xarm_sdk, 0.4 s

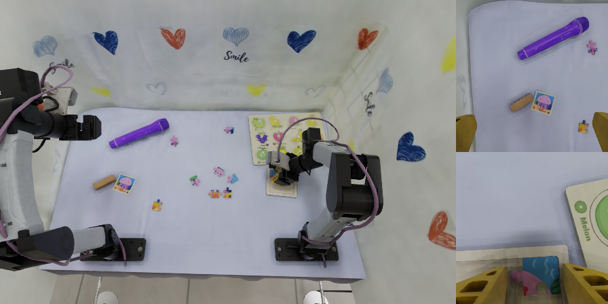R 264 -230 21, 7 59 -80, 99 -12 -1, 43. L 268 352 308, 47 0 -89, 1 -100 1, 94. Camera -114 -46 907, 46 -1 -89, 0 -100 1
right.set_servo_cartesian([264.2, -230.3, 21.4, -179.5, -36.7, 82.9])
right.set_gripper_position(387)
left.set_servo_cartesian([267.7, 352.3, 307.8, 179.4, -27.7, 0.8])
left.set_gripper_position(850)

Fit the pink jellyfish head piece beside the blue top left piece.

right.set_servo_cartesian([266.7, -210.1, 48.5, -179.5, -30.7, 78.0])
right.set_gripper_position(382)
left.set_servo_cartesian([267.6, 352.2, 307.8, 179.4, -27.7, 0.8])
